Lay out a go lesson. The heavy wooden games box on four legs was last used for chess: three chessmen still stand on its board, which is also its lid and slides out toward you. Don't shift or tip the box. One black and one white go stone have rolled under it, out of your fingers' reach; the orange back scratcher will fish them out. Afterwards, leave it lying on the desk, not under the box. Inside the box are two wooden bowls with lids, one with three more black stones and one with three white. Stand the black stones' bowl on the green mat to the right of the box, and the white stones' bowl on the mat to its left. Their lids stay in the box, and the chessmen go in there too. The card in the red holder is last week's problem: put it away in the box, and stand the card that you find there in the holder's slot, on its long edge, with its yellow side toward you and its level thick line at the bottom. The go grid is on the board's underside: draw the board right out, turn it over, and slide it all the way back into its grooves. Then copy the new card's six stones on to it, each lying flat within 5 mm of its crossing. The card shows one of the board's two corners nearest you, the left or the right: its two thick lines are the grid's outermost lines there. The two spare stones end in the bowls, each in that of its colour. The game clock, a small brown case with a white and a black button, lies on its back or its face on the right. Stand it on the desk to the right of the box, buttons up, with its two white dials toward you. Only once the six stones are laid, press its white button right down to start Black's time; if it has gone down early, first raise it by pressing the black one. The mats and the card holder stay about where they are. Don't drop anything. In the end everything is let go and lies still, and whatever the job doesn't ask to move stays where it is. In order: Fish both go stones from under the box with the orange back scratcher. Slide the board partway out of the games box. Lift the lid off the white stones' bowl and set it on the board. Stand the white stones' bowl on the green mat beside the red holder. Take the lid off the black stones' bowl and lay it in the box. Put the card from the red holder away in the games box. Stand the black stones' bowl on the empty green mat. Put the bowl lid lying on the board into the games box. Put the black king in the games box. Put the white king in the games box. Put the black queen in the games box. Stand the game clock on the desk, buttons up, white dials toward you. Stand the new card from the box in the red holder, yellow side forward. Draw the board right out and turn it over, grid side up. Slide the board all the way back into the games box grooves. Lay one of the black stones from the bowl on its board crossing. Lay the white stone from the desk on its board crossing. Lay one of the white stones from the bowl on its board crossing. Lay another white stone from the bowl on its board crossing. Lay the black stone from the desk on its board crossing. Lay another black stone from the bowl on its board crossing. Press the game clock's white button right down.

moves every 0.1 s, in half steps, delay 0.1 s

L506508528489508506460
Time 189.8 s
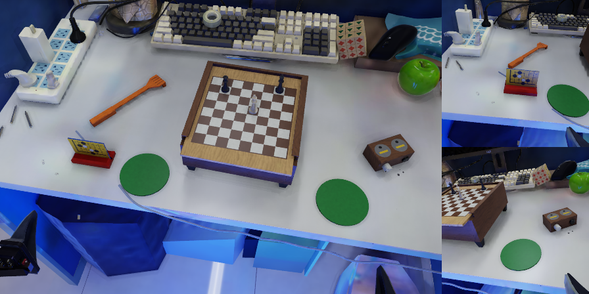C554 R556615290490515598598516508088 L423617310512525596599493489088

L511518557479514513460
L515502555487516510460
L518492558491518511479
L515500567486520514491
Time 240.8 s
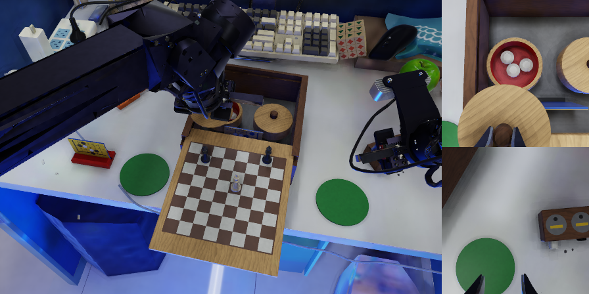C554 R560621337487585551596500526025 L494613354512586550598499478014

L487458429
L487484443495502505490
L486494439
L485500431
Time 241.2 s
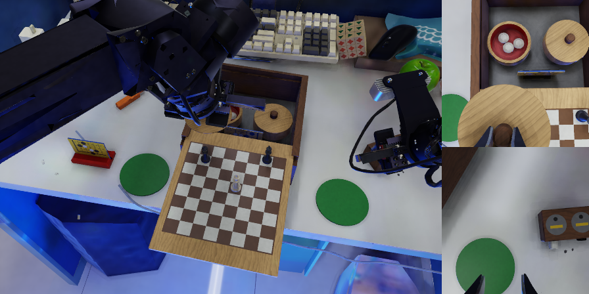C554 R560621337487585551596500526025 L492606343512586549597500477013

L490498439
L495510442
L490526439500500500490
L493528446
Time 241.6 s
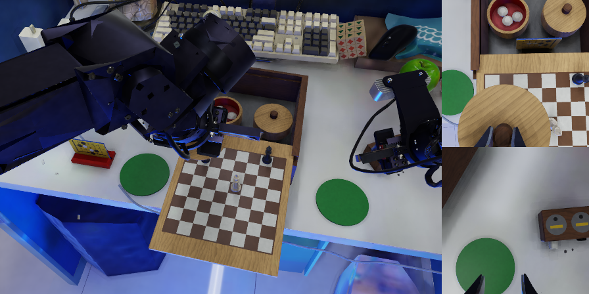C554 R560621337487585551596500526025 L490607329512587548597500476013

L498544472
L499566490500500500490
L499562496
L502556500
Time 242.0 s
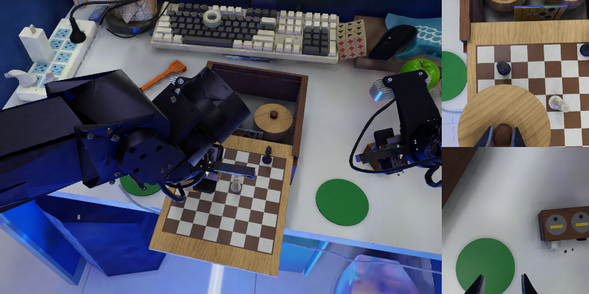C554 R560621337487585551596500526025 L489615325512587548597500475013

L504560503
L502556502
L502540502
L500528502
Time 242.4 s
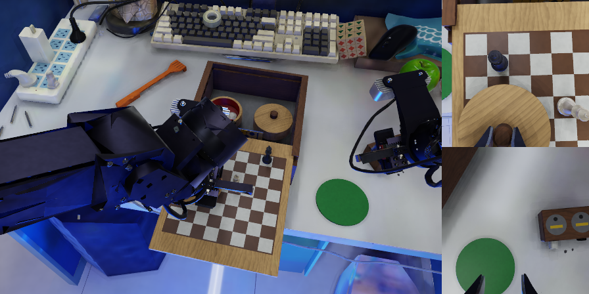C554 R560621337487585551596500526025 L489623324513586549597499475013

L500522502
L498518500
L498516498
L496514499
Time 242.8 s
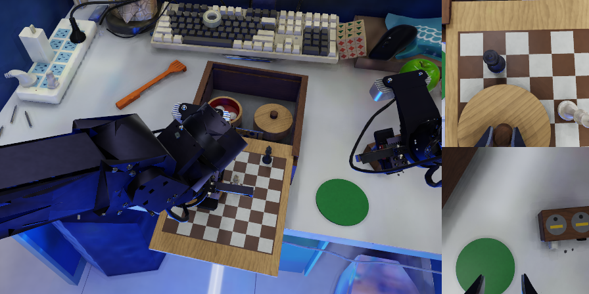C554 R560621337487585551596500526025 L490625325514586549597499475013

L496512501
L496512501499502504514
L498512498499502504512
L498510498498502502509
L498508498
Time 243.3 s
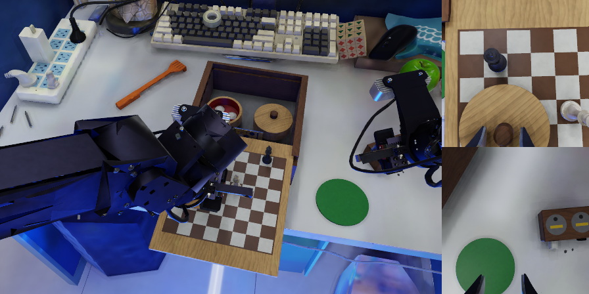C554 R560621337487585551596500526025 L490626325513586549597499476023

hold
hold
L500490500
L500476500
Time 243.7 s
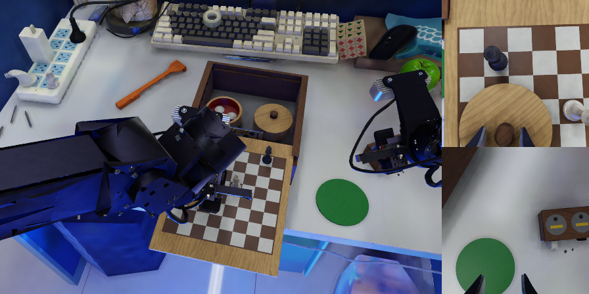C554 R560621337487585551596500526025 L489626325513586549597500475024

L505444509
L509420519500498500500
L514442543502498500500
L517480556502498502500
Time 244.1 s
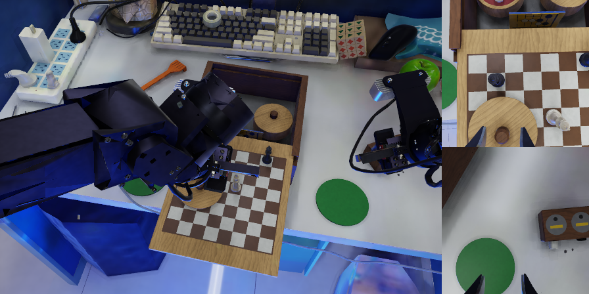C554 R560621337487585551596500526025 L492615329514585550597498476024

L520502564
L514498545
L518496544502500500494
L525498555502500500494
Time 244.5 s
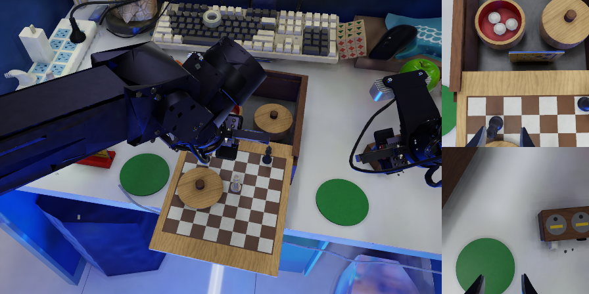C554 R560621337487585551596500526025 L495614339512585551597500477023

L529504569504500499500
L516504544
L517510540502500500500
L523516552
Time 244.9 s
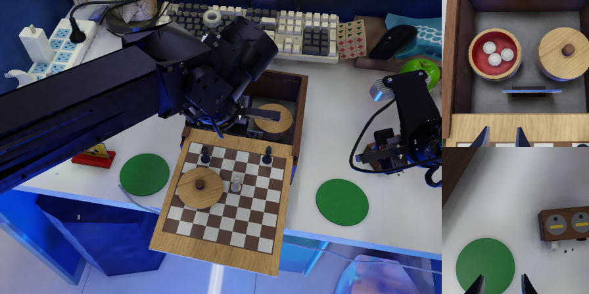C554 R560621337487585551596500526025 L500616350512584554597500478019

L524526559502498498500
L515520540
L514516528
L513516525502502498500
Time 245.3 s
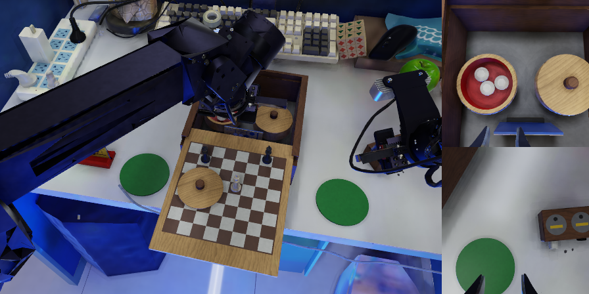C554 R560621337487585551596500526025 L503621360512583555598500479019

L509522523
L511518521502500500500
L512508517
L510506513
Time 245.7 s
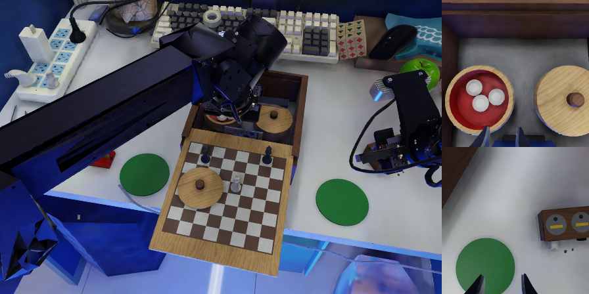C554 R560621337487585551596500526025 L505625364512583555598500479019

L506506511502500498500
L504506512
L504504514
L506504513504500498500
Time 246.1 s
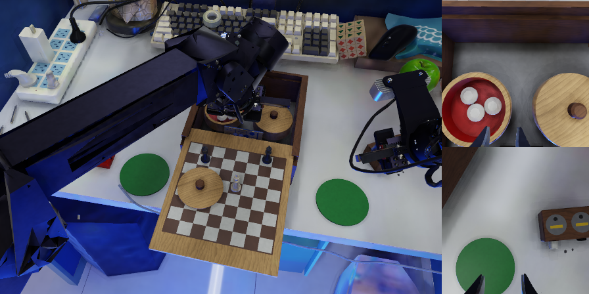C554 R560621337487585551596500526025 L506627366512583555598500479019

L507500507
L505496505
hold
hold
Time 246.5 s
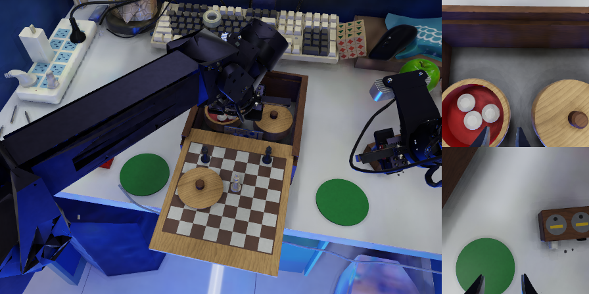C554 R560621337487585551596500526025 L507628367513582556598499479019

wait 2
L503524508
L504552516
L502550516
L502532512
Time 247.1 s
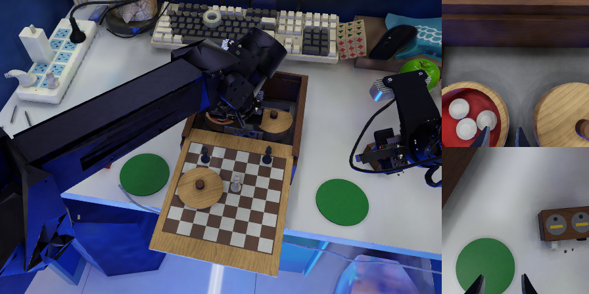C554 R560621337487585551596500526025 L506636369512582556598500479019

L505510507
L507506505
L502506502
hold
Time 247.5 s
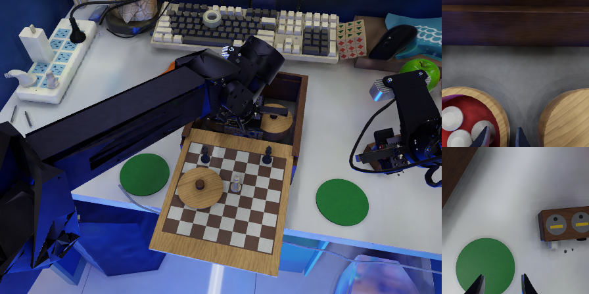C554 R560621337487585551596500526025 L507637370512582557598500479019

hold
hold
hold
hold
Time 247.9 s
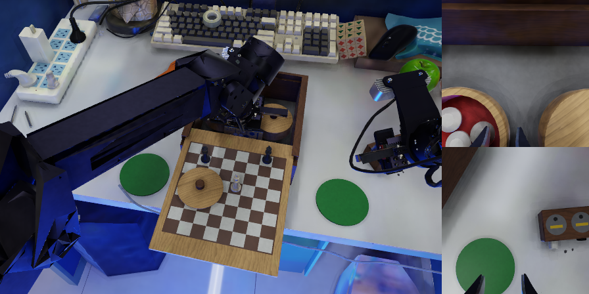C554 R560621337487585551596500526025 L507638370512582556598500479019

L502498500500500500482
L502498500500500500482
L500498500500500500493
L500500500500500500493
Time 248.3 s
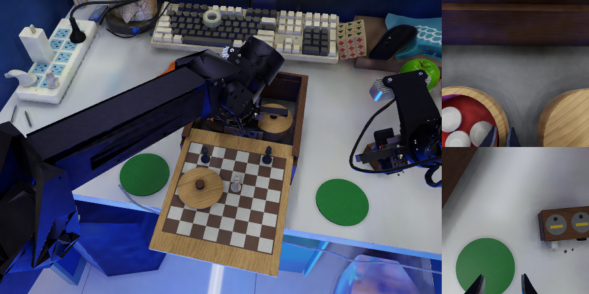C554 R560621337487585551596500526025 L507638370513582556598499479008

L500500500500500500493
L500488500
L500474500
L498446498
L498426498502500500493
L498416496505500495493
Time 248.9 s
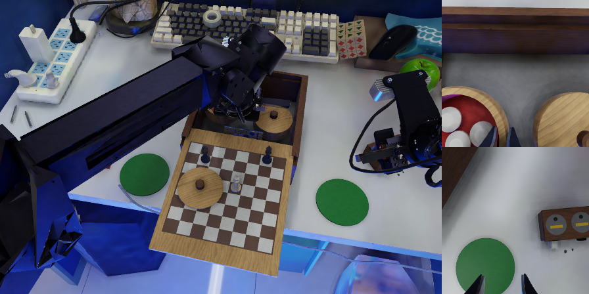C554 R560621337487585551596500526025 L507628371514581557598498479008

L495418495509500493493
L497446494507500495493
L502464498506500497493
L502488498
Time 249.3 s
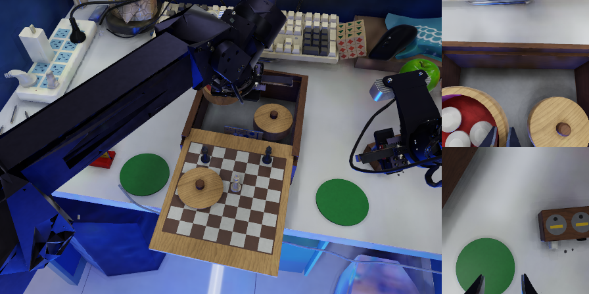C554 R560621337487585551596500526025 L507618370516578560598496479008

hold
hold
hold
hold
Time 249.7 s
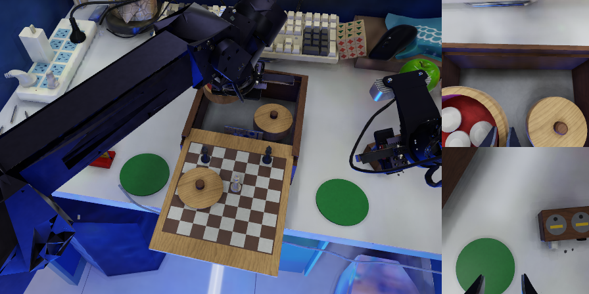C554 R560621337487585551596500526025 L507618370516578560598496479008

hold
hold
hold
hold
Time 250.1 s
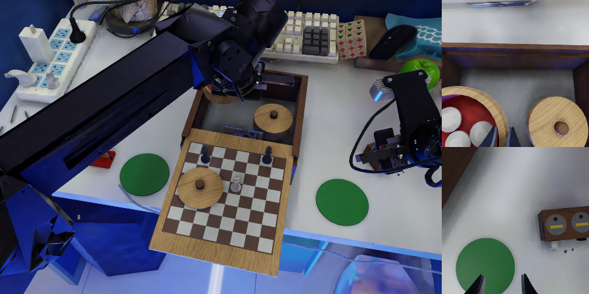C554 R560621337487585551596500526025 L507618370516578560598497479008

L478490485
L453484466502502498493
L454474470503502496493
R474502517500510500500 L459470477505508493493
R450504535498518500500 L460486471501514496493
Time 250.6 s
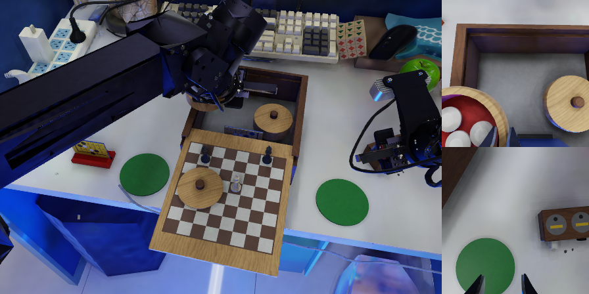C554 R560621338487585551597499525025 L499616364515578560598498478008

R435506545498524502500 L455494465500518498493
R461506529498520502500 L473490481501514496493
R465506527498522500500 L473492481503518496493
R456506536498526498500 L466500470502524498493
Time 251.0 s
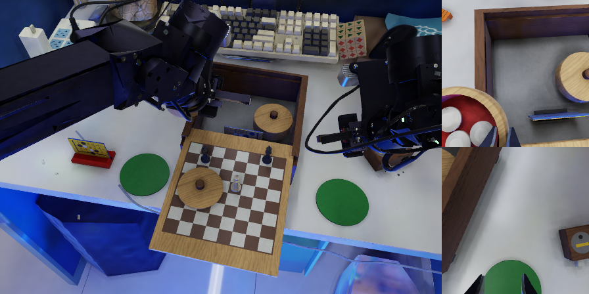C554 R549621344492585551599501515025 L491614358521578559595497470008

R439510540498528500500 L455500463500526498493
R459510523498520500500 L473494479502520498493
R467508524498522500500 L477506481502522498493
R460504535498526498500 L472520473500526498493
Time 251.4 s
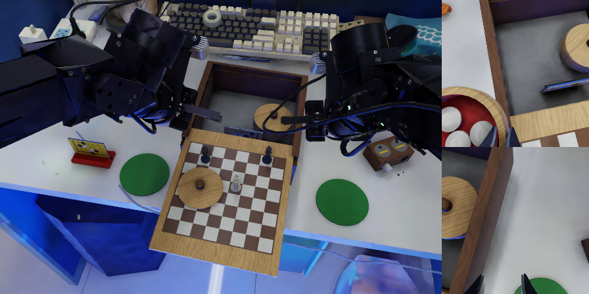C554 R539622352499586551600501501025 L483615352529578555590498456008

R443508540498528498500 L463526466500528498493
R460510521496520499500 L477512481501520496493
R467510522496522499500 L486522484501520496493
R462506533498526498500 L486536482501522496493
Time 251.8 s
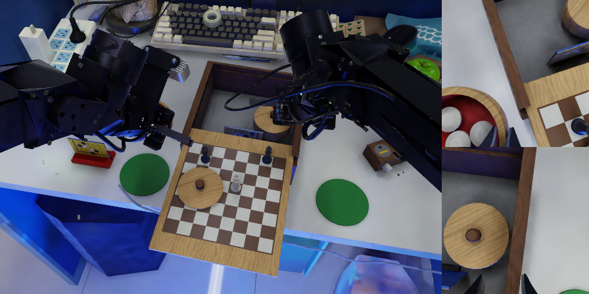C554 R529623359505586550599501488025 L476619347535578551584498446008

R448510537498528498500 L477548477500524498493
R462512515496518499500 L486528488501518496493
R492508501496510497500 L491534489501518496493
R510500499498506496500 L488548485501520496493
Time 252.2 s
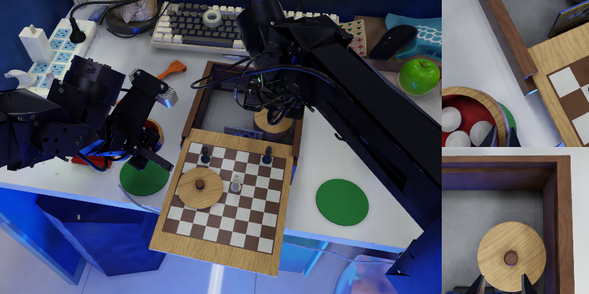C554 R520624363509587549598501479025 L471627343539579547578498438008

R512500500499504496500 L484556482499520496493
R508504499 L490560487501518496493
R506504499 L497564494501514496493
R506504499 L501548496499510496493
